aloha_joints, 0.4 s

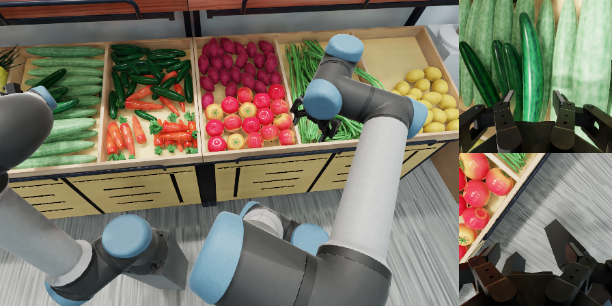R joints -204 -116 117 -89 -91 17, 323 -251 894, -4 0 -100, -66 -75 2, 85. L joints -136 -71 107 -151 -113 113, 436 727 786, 56 1 -83, -80 -27 -54, 49. Camera -171 -18 1539, 53 1 -85, 5 -100 2
[-2.370, -1.247, 1.863, -2.643, -1.965, 1.970, 0.57, -3.567, -2.027, 2.043, -1.553, -1.586, 0.296, 1.00]

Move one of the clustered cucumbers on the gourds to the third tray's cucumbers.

[-2.385, -1.225, 1.856, -2.652, -1.946, 1.959, 0.58, -3.567, -2.027, 2.043, -1.553, -1.586, 0.296, 1.00]
